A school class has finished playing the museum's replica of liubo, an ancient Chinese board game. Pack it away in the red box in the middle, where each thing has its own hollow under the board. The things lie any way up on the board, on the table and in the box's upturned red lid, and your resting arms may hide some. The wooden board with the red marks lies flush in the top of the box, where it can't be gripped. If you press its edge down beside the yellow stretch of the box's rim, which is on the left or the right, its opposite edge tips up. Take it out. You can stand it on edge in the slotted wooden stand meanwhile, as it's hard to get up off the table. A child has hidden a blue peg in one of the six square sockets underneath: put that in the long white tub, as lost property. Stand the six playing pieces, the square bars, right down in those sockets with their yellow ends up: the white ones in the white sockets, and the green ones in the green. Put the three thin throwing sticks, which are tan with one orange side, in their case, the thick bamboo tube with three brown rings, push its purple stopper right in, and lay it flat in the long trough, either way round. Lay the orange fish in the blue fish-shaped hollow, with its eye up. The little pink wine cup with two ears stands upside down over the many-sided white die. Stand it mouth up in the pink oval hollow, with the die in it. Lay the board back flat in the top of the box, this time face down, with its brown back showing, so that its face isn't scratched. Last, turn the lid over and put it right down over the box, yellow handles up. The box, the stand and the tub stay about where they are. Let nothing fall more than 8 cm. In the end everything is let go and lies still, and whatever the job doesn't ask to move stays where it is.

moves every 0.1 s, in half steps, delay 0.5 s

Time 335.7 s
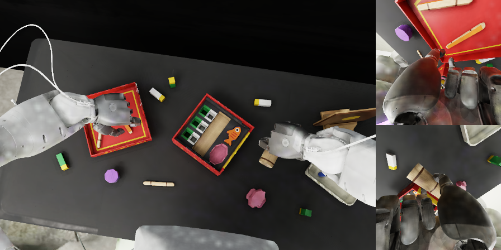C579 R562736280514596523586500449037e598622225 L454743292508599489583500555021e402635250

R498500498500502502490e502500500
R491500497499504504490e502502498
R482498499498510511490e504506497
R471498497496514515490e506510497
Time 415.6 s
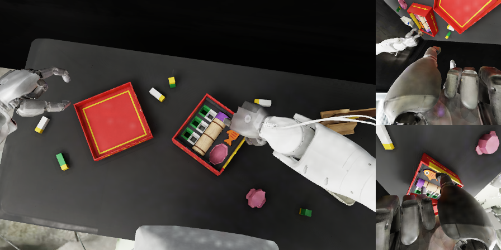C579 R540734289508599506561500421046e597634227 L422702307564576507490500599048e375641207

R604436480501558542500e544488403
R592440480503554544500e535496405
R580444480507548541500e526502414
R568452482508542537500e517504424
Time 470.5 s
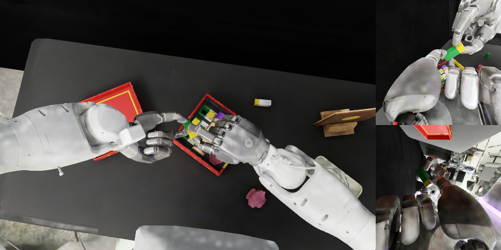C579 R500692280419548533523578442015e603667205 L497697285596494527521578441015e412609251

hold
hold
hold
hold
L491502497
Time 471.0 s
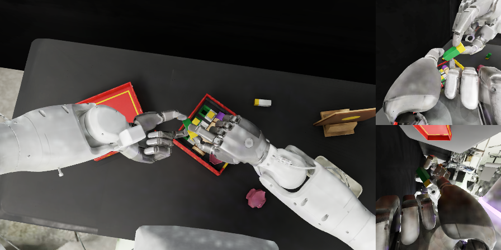C579 R501692280419549533523578442015e603667205 L497697285596494528521579442029e411609250

L483502495
L483500495
L485500496
L487500496
L487500496
L489500496
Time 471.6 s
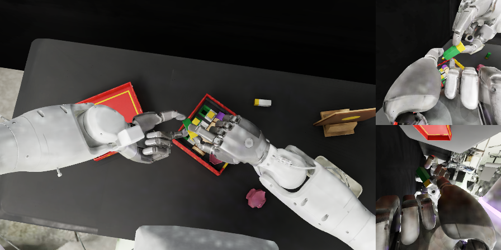C579 R501692280419549533523578442015e603667205 L496697285596494527521578442030e411609250

L489500496
L491500497
L491500497
L493500497
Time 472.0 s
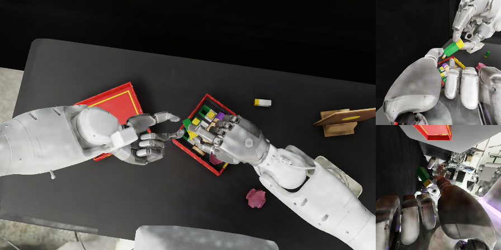C579 R501692280419549533523578442015e603667205 L492697284596494527521578442030e409609249

L498488498
L500476500
L500476500
L500488500
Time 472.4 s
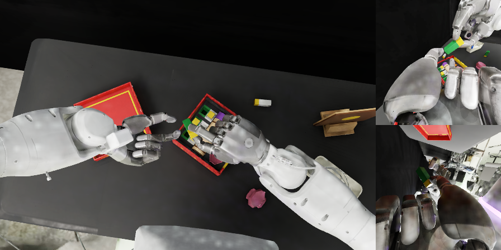C579 R501692280419549533523578442015e603667205 L490697284596494527521578442030e407608248

hold
hold
hold
L500498500502502498500e493504497
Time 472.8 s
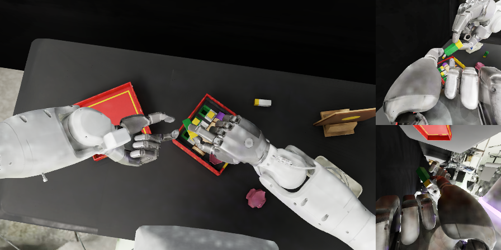C579 R501692280419549533523578442015e603667205 L490694283596494527521578442030e406607246

L494488503507504493500e476516490
L487478506512504486500e454530477
L475470510519504483500e437544466
L462468515525504482500e427556454
L448470517528502483500e425564442
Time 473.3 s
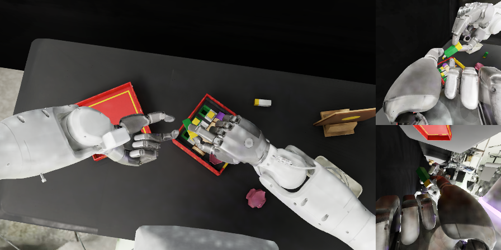C579 R501692280419549533523578442015e603667205 L490693283596494527521579442030e405607245

L438478515530500485500e430568433
L431486514531496489500e439570427
L429496510527494493500e449564426
L434500507524494498500e462554433
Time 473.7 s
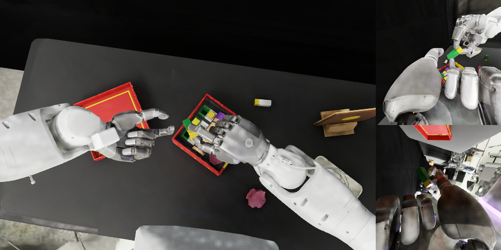C579 R501692280419549533523578442015e603667205 L486689285596482522527583450030e396614240

L446504505518494501500e474542446
L466504504510496500500e486526466
L488502500e496510487
hold
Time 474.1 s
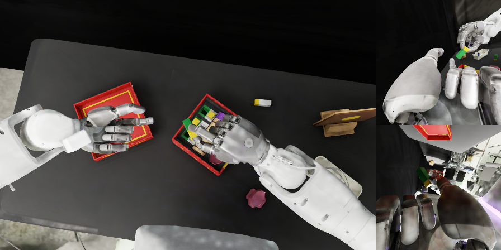C579 R501692280419549533523578442015e603667205 L471685288593468516535589472030e381628225

hold
hold
hold
L500502500e500502498
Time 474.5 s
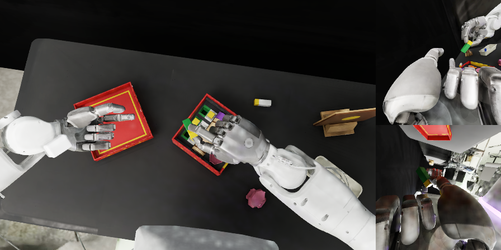C579 R501692280419549533523578442015e603667205 L463685289593467516535591481030e377635217

L498506502504498501500e500504498
L494512503507498505500e499504496
L493512507510498509500e499506496
L490518510512498512500e499508496
L486522513515496514500e499508496
L482524513519496515500e499510494
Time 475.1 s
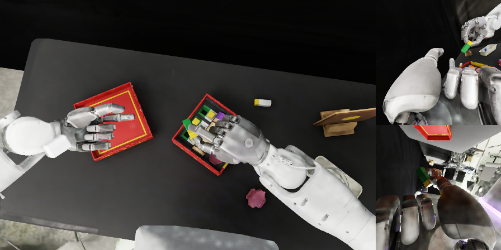C579 R501692280419549533523578442015e603667205 L463685289593467516535592482030e377635216

L478526516521496517500e499512492
L473530519523494518500e498512490
L467530520526494522500e496510489
L461528521526494524500e496508487
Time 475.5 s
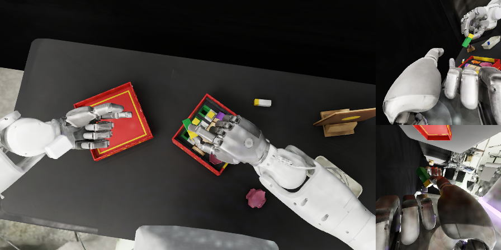C579 R501692280419549533523578442015e603667205 L462688291595473514529595490030e377637216

L457526522529494526500e496506487
L451522523533496527500e495504485
L447518523535496528500e495502483
L445514522536498530500e495500483
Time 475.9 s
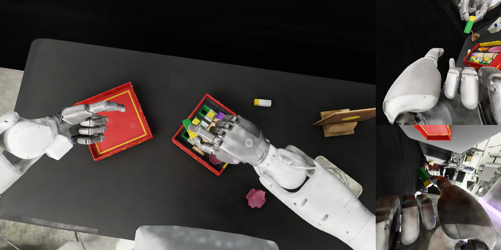C579 R501692280419549533523578442015e603667205 L457694295598484514515598508030e376639214

L443508522536500532500e495496483
L443502522536502534500e495492485
L444498518536504534500e496486489
L445498513537508536500e496482490
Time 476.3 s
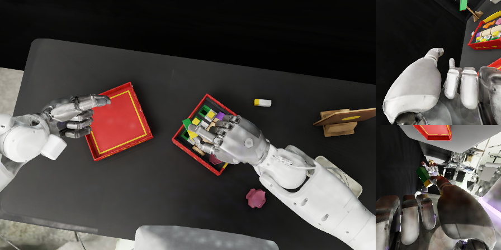C579 R501692280419549533523578442015e603667205 L447698299599500515495595531030e375640211

L451502508533512537500e497478496
L456500505532514535500e500476498
L464500502530516535500e500474500
L471498499528518536500e500476502
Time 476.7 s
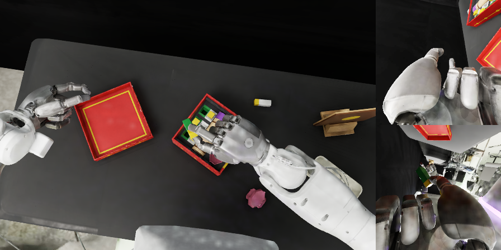C579 R501692280419549533523578442015e603667205 L435699304596520517474578557030e375639208

L477498498526522534500e501478504
L484496501524524532500e501480506
L491498497521524531500e503482508
L495498497521524527500e503484508
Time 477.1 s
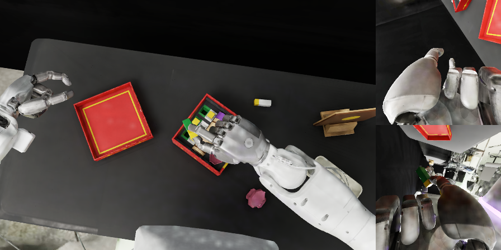C579 R501692280419549533523578442015e603667205 L425697307590541517462551578030e374636206

L500498498518524523500e504486510
L503502495514522522500e504488510
L503504493512520520500e503490508
L503502495511518516500e503492508
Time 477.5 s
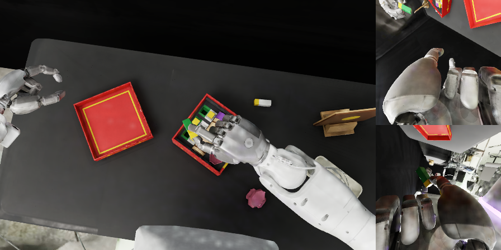C579 R501692280419549533523578442015e603667205 L421695308579559513467524591030e374631207

L504502497508514511500e503494508
L504502497505510507500e501496506
L502502498503506504500e500498502
Le500500500
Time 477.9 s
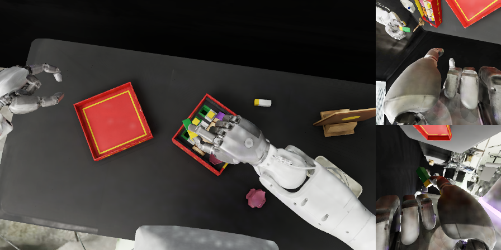C579 R501692280419549533523578442015e603667205 L421694307569571509480507598030e375629209

hold
hold
hold
hold
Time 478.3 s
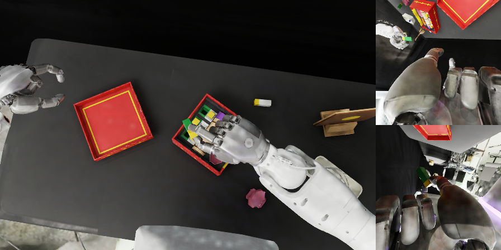C579 R501692280419549533523578442015e603667205 L422695307564576507490500599030e375628210

R496498503496500503490e499500504
R490496512491504508490e494498511
R481496521484510513490e488496522
R477496530474514517490e483492531
R472502539467518520490e478490540
R471512545463524519490e472486547
R474528547458526515490e468480552
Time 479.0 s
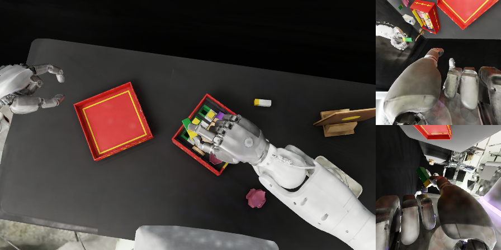C579 R500692281419548533521577440015e603667206 L422695307564576507490500599030e375628210

R480544550453530512490e465474555
R490558548450534506490e463470555
R501570544451536500490e460466551
R515580540452536494490e458462550
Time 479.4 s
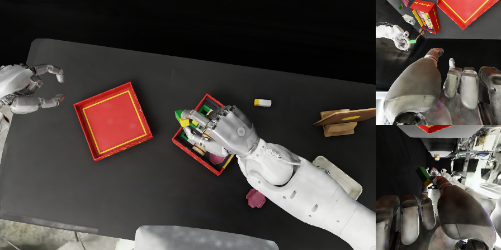C579 R495692288417544534503564423015e599665213 L422695307564576507490500599030e375628210

R530582531456538489490e459460546
R543576525461538486490e460460539
R550568520467536483490e463462535
R554556517473534484490e466466528
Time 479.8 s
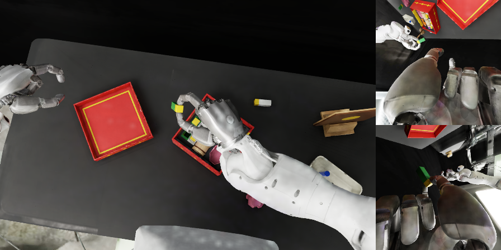C579 R493704298422551536478532408015e592660224 L422695307564576507490500599030e375628210

R551542512479528485490e473470521
R542528507486522488490e480476516
R525514504493512493490e487486508
R509504503e496496503
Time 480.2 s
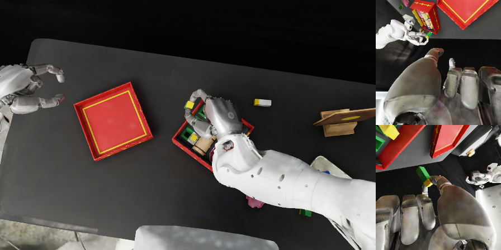C579 R502724305441572537450504413015e583651234 L422695307564576507490500599030e375628210

hold
hold
hold
hold
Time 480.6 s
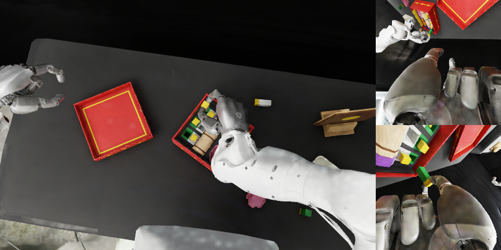C579 R511730306452580537437499422015e579646237 L422695307564576507490500599030e375628210

R500514500
R498524500498504500490
R496524499
R498522500
R498520500500502500490e481504505
R496518501e479502508
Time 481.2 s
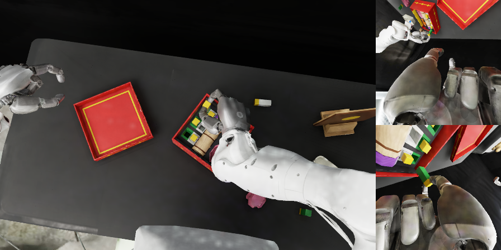C579 R512731306453580537437499423015e578646237 L422695307564576507490500599030e375628210

R494514501500502500490
R498510498
R500508500
R500510500
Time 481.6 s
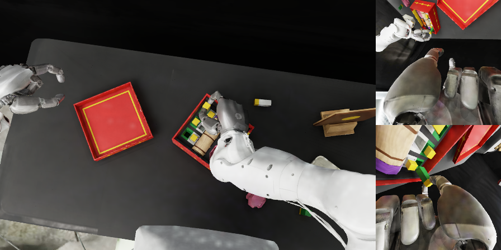C579 R512736306454581537435498424015e576649237 L422695307564576507490500599030e375628210

R498510498
R498510500
R500510500
R500510498e490498504
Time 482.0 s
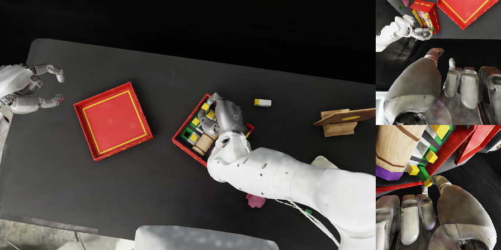C579 R511739307455581538434498425015e573650238 L422695307564576507490500599030e375628210

R500510498e490498504
R500508500
R500508500
R500504498
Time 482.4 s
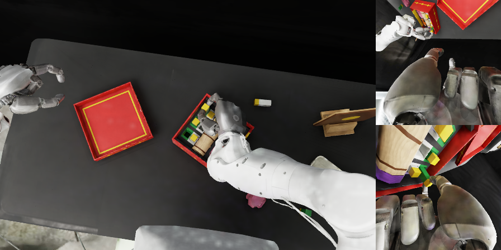C579 R511741307455581538434498425015e572652238 L422695307564576507490500599030e375628210

R500504498
R500506500
R500508500
R500508498
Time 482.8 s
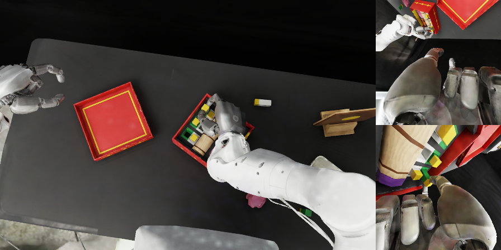C579 R511742307455581538434498425015e571652238 L422695307564576507490500599030e375628210

R500508498
R500508500
R500506500
R500506498
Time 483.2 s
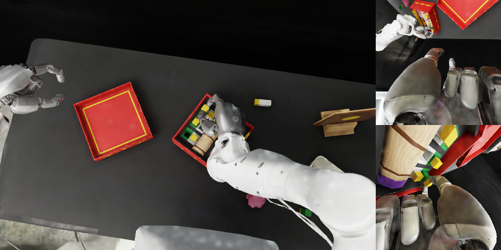C579 R511743307455581538434498425015e571653238 L422695307564576507490500599030e375628210

R500506498
R500504500
hold
hold
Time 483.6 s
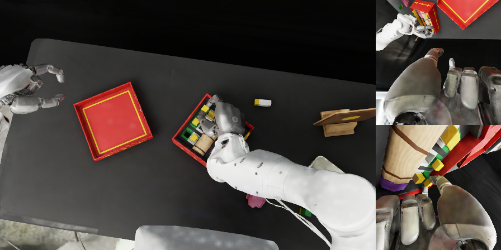C579 R511745307455581538434498425015e571654238 L422695307564576507490500599030e375628210

hold
R500498498500500500515
R500496498500500500515
R500496500500500500513
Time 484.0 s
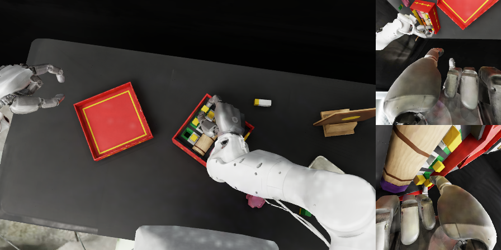C579 R511745307455581538434498425015e570655238 L422695307564576507490500599030e375628210

hold
R500488500
R500476500
R502470502
R502480502
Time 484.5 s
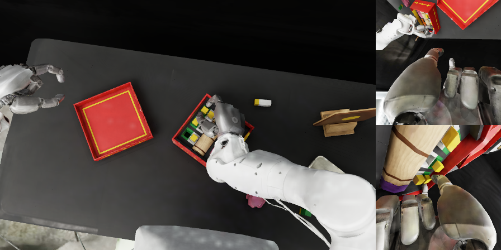C579 R511745307455581538434498425025e570654238 L422695307564576507490500599030e375628210

R502480502500500500507
R500474500500500500507
R500476502
R500490502
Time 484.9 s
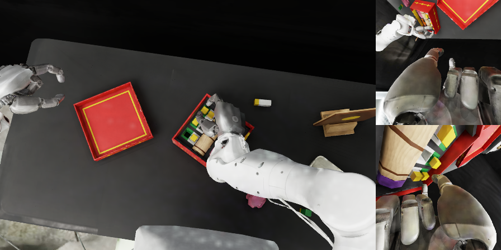C579 R511742306455581537434498425026e571652238 L422695307564576507490500599030e375628210

hold
hold
hold
hold
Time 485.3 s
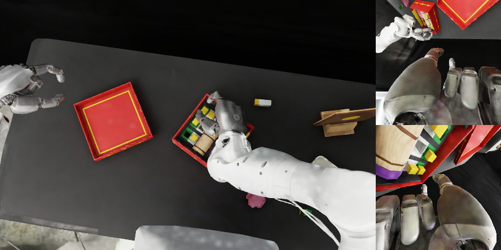C579 R511737306455581537434498425032e573648239 L422695307564576507490500599030e375628210

R512500500502498498500e506496499
R543498503505494491500e523488494
R586496504507490483500e545474488
R625496497507486472500e561462479
R655494484506482466500e576452469
R679494466502480465500e588446455
R691494441498482466500e593442440
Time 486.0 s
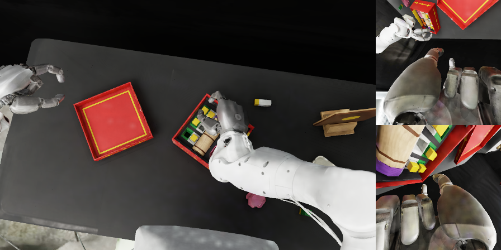C579 R513737307456581538435500424032e575646238 L422695307564576507490500599030e375628210

R688496413495482468500e593442425
R673500383489482473500e588446410
R649504361484486480500e582454399
R616508346482488487500e573464390
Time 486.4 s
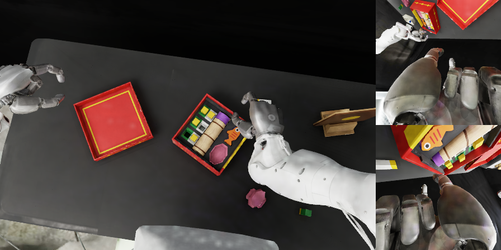C579 R541736304469588537447516417032e588638233 L422695307564576507490500599030e375628210

R574512339481488495500e560476386
R534514344483490505500e548488388
R502514360486490511500e535498397
R480512380488490512500e525506409
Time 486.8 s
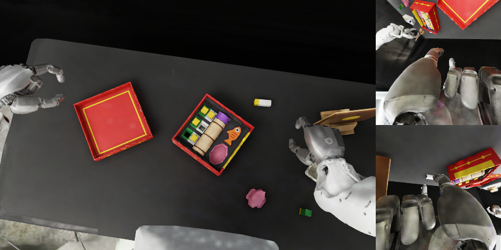C579 R579737282485595527463520409032e606627217 L422695307564576507490500599030e375628210

R466508406490492512500e516510424
R467504435494496511500e509510446
R478502465497498507500e505506469
R490500490e502502489
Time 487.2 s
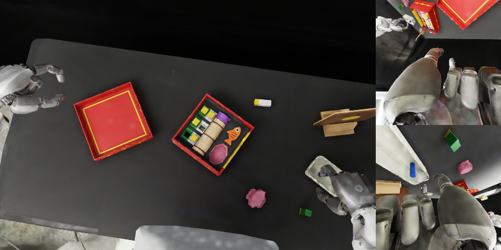C579 R592740248484598513473508404032e618623194 L422695307564576507490500599030e375628210

hold
hold
hold
hold
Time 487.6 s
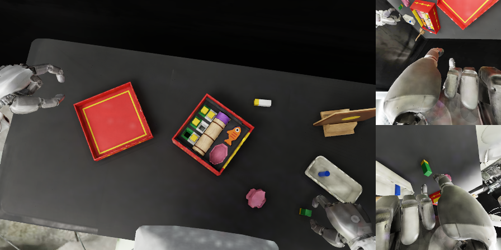C579 R586742230476597505477500403032e622624180 L422695307564576507490500599030e375628210

R500512500500498500500
R498524502500496500500
R498530498
R498530498500496502500e499524516
R500524498e500520510
R499524496
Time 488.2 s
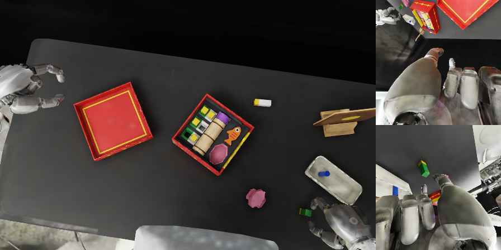C579 R585742230476597505478499403032e622625180 L422695307564576507490500599030e375628210

R498526500
R498518498
R500510498e502512489
R500508500e503510483
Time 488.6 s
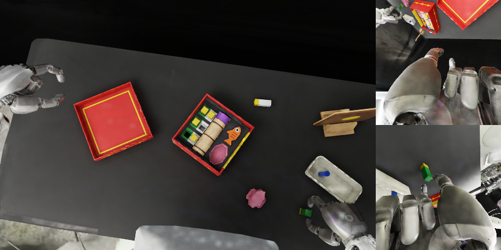C579 R585747231475597505480500402032e622630183 L422695307564576507490500599030e375628210

R501506496498500500467
R502502498500500498467
R500500500500500500488
R500500500500500500488
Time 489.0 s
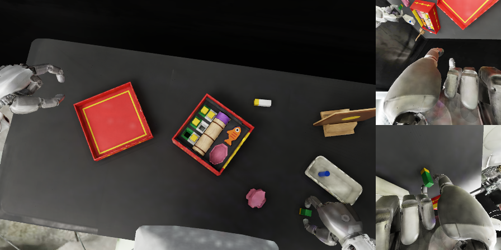C579 R585751231475597505480500402032e621633186 L422695307564576507490500599030e375628210

R500500502500500500488
R500488500
R500476500
R500470502
